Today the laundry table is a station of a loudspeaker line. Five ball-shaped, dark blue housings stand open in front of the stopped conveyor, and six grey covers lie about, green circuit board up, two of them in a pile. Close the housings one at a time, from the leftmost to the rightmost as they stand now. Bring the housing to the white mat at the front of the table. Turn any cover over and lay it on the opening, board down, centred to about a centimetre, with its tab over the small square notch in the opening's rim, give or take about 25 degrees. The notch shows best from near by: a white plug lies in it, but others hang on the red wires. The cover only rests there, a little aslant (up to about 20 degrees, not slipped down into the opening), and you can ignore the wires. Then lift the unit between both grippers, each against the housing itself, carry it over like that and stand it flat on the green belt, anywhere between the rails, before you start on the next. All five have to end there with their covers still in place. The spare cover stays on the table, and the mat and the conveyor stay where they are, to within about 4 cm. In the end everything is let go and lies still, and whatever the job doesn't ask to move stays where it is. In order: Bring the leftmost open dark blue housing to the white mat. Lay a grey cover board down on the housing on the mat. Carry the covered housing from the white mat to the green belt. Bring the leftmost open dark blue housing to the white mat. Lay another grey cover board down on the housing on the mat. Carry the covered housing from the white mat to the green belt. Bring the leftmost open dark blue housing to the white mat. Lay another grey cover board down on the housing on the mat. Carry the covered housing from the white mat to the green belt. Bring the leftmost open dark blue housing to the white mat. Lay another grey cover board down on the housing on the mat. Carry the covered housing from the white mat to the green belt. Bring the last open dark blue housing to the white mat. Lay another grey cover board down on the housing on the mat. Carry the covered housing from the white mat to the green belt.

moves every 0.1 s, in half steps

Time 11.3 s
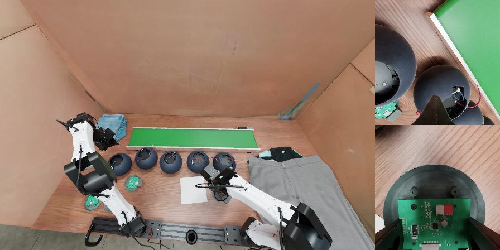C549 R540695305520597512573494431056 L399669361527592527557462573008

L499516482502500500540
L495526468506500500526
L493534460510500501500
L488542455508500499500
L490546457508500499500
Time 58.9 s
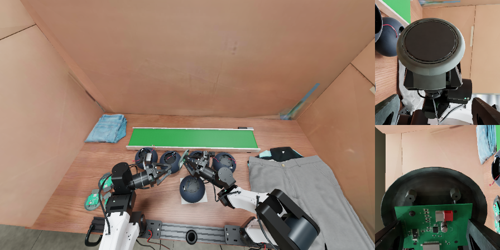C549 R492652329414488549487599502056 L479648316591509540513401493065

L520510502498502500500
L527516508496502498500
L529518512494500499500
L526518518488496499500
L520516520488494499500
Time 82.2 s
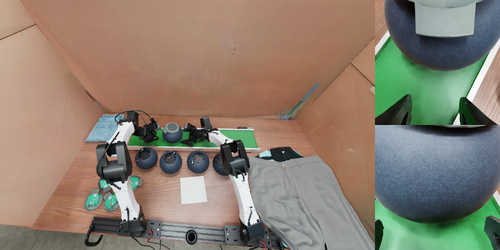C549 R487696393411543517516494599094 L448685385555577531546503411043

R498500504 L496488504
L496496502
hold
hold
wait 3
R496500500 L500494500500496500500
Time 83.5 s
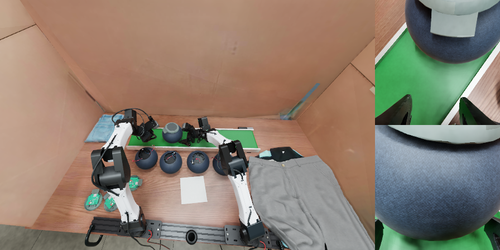C549 R483696393411542517515493599094 L444678383544581539558508419043

R451504486 L481500463481452518500
R440504479498494504500 L479506464481448518500
R428504476496496502500 L475512462480446520500
R422504476 L475512462480446520500
R418504477496498500500 L473512462482446520500
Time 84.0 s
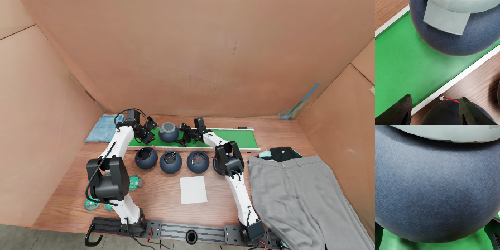C549 R475696394410540518516492598094 L441675377522588543578510439043

R416504477496500502500 L470516458480444520500
R420502479 L470516454480444520500
R422500478496500502500 L468516456480444522500
R422498480496500502500 L468514456482444522500
R424494484498502502500 L466512457482444524500
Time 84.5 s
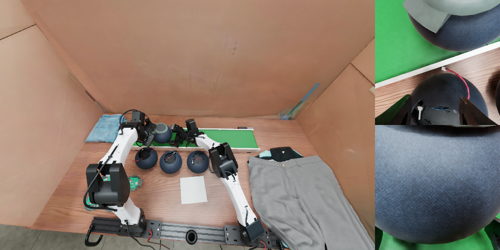C549 R464697393410539519518493598094 L438676370501593537591514462043

R425494486498504502500 L466508457484444523500
R427492490 L466504459486444523500
R429486492500504504500 L467500465488444525500
R429486492502504504500 L467494469490444525500
R429486492502506504500 L468492475492444527500
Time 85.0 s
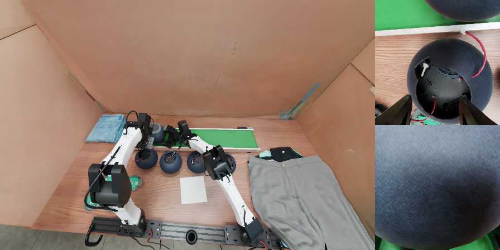C549 R452699392410538522521495598094 L433676359478595521597524493043

R427486490502504504500 L468500477492444527500
R427488490502506502500 L470510478490448525500
R429488490500506502500 L472516480490452525500
R433490490 L477514490492462521500
R433488490500504502500 L482512496496472518500
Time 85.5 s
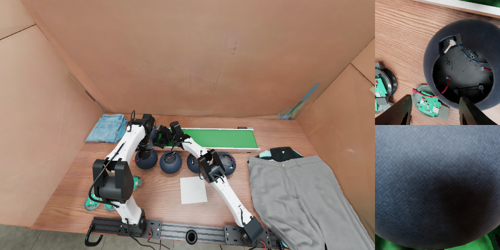C549 R441698392410537524524495597094 L430676354464593508592535517043

R441490489 L488510501497482512500
R449488488502504502500 L492510503497490510500
R465488487 L494510504495496508500
R475488488 L494510504493498509500
R495482492502504500500 L496510504493500509500
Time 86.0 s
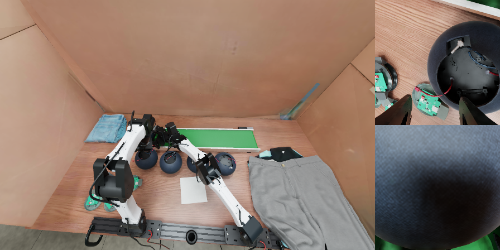C549 R435698392410536526526495596094 L428676354461592506590537524043

R510476495 L496512504493500507500
R532464497502508496500 L496510504495500506500
R552450504501508494500 L496504502
R567426507503508494500
R571402506508508497500
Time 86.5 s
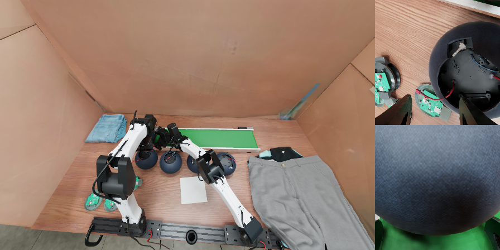C549 R440698389412540526529500596094 L428677354458591503588540524043

R557402511510506499500
R560402497510506499500
R566416476504504496500
R566430470501504494500
R572426468502504496500
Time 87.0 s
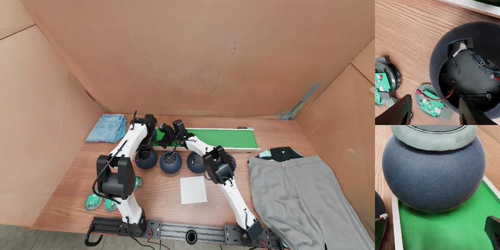C549 R450688386414542528531501595094 L428677354458591503588541523043

R579432461500504496500
R584438453498506494500
R567446464
R565446462500504498500
R572452454496504496500
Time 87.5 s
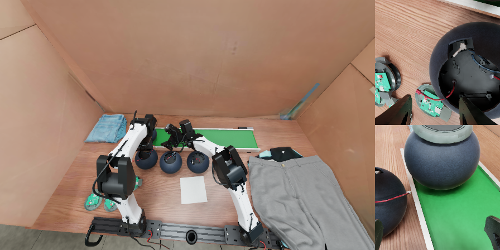C549 R461682377416546528534505594094 L428677354458591503588541523043

R582452447494506497500
R569452460496506498500
R567452458496506500480
R572460450492506501480
R583462441490508501491
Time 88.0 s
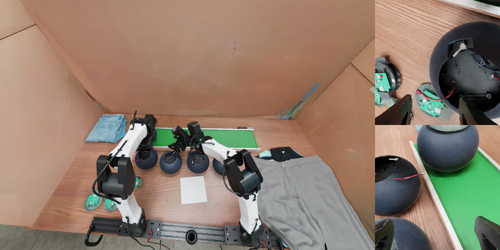C549 R472677370417549527536509593075 L428677354458591503588541523043

R567462456492506503500
R566460454492506505500
R570466446490508505500
R581468435486510505500
R564466451490508505500
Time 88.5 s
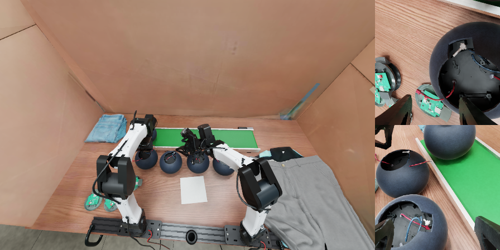C549 R485672360417549528540516590075 L428677354458591503588541523043

R564466451491508507500
R570474444489508507500
R581476435487510509500
R562474449493508507500
R560474445491508509500
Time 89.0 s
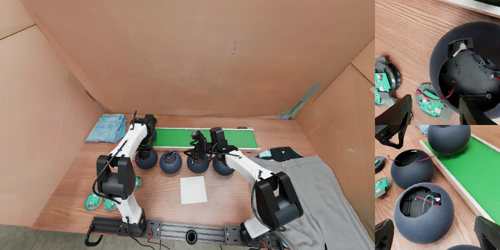C549 R496667352416546530543522587075 L428677354458591503588541523043

R565478438489508511500
R579480433487512511500
R560480447491510511500
R558482445493510511500
R563486439491510513500
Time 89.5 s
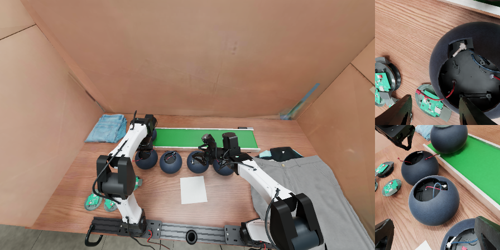C549 R506662344415542532546529583075 L428677354458591503588541523043

R573484432489512515500
R555484443493508513500
R552488444493510513500
R557490439491512515500
R568488430489514517500
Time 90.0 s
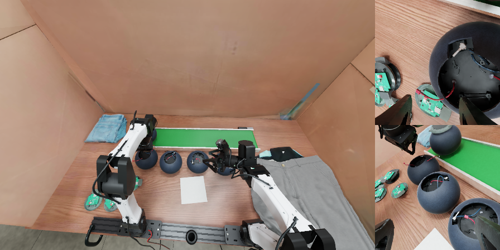C549 R520657334415535539551538577075 L428677354458591503588540523043

R552490444493510515500
R548492444495510514500
R553496439493512517500
R563492433496514518500
R546492444499508514500
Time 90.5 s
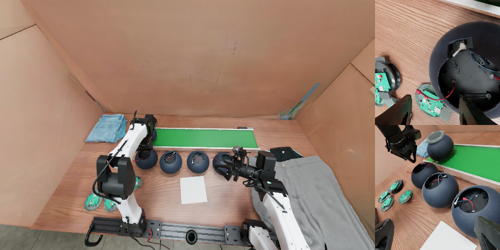C549 R532653325417529547555546570075 L428677354458591503588540523043

R538494449503506514500
R536496451505506512500
R536494451507508511500
R529492457511506507500
R523490466514504505500
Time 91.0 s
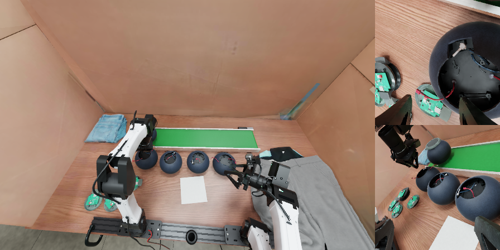C549 R541652317419523553556558560075 L428677354458591503588540523043

R514488477518500499500
R513480483524500496500
R513482485522500496500
R515486485520502496500
R515486489520502494500
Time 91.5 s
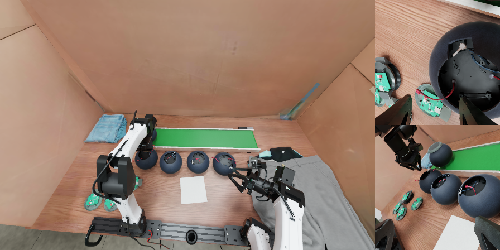C549 R544650313419520555555560559075 L428677354458591503588540523043

R515486489523502492500
R515486489523502492500
R511488491525502490500
R508490497527500488500
R502492496523500488500
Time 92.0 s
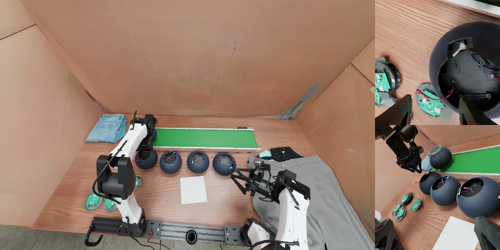C549 R546650312419518556555557561075 L428677354458591503588540523043

R502492496515500493500
R500492496512502495500
R502492496510502495500
R500494496506502498500
hold
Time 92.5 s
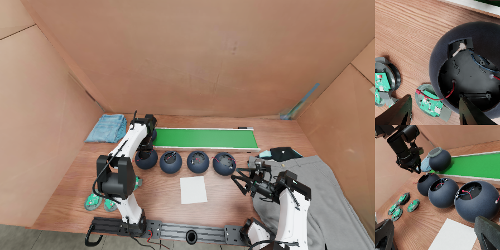C549 R546649312420517557556553563075 L428677354458591503588540523043

hold
hold
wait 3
L494514500
L486528501
L476552498
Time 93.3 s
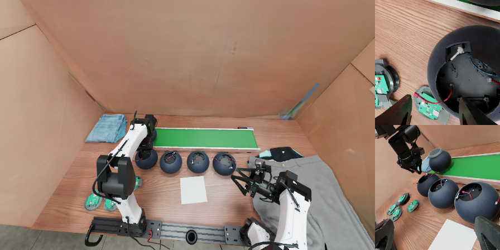C549 R546648311420516558557552564075 L428679355458591505589540524043

L467570491
L469556485492500501500
L475536484492500501500
L485518489
L487514491
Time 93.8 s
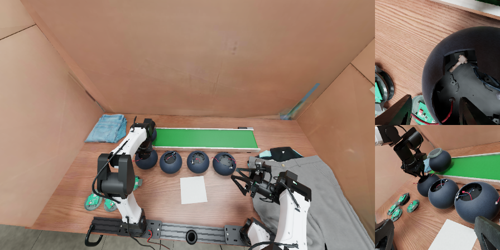C549 R546648311420516558557552564075 L425685355458591505589540523043

L487514489
L487512489
L489508493
L494502497
hold
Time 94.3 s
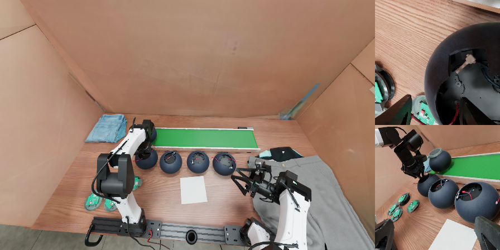C549 R546648311420516558557552564075 L424687354458591503589541523043

hold
L494510500
L490520503
L486528499
L486532499
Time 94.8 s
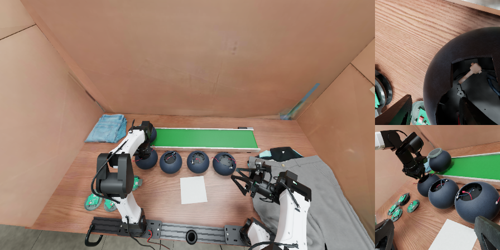C549 R546648311420516558557552564075 L422690354458591504589540524043

L490524497496500500489
L496516496496500500489
L498510496496500500494
L500506498
L500506498
L500506498
L500506498498500500490
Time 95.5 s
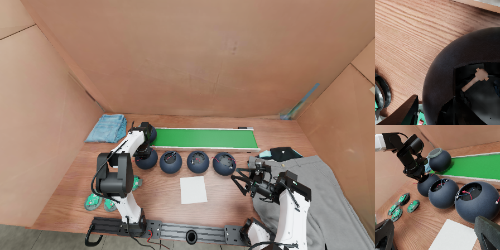C549 R546648311420516558557553563075 L421692354458591504589540523030

L500506498498500500490
L500504498498500500495
hold
hold
hold
L500502500500500500488
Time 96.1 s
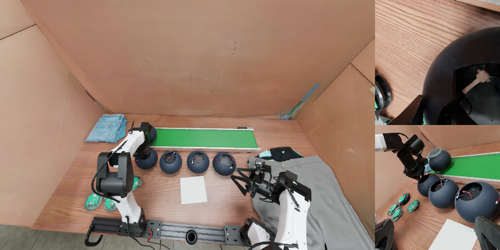C549 R546648311420516558557553563075 L421692354458591503588540523023

L500502500500500500488
L504504500500500498494
L506504500500500496495
L506504500500500496495
L504504502500500496484
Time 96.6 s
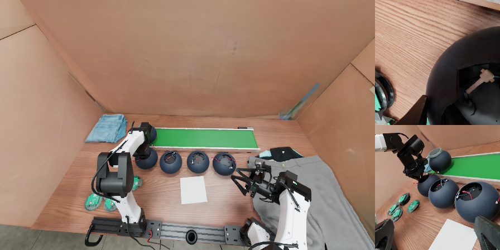C549 R546648311420516558557553563075 L420692354456590503588542522017

L504504500
L504502500
L504502502
L506504501
L504490502
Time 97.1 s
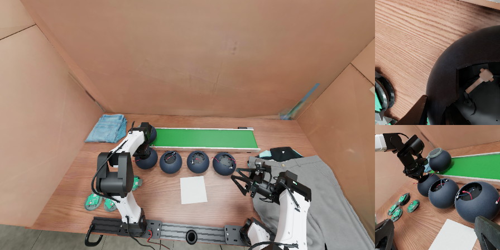C549 R546648311420516558557553563075 L420692354456590503588542521016

L504476502
L506446503
L507418511508498495486
L503408518514498499486
L495388533524498504486
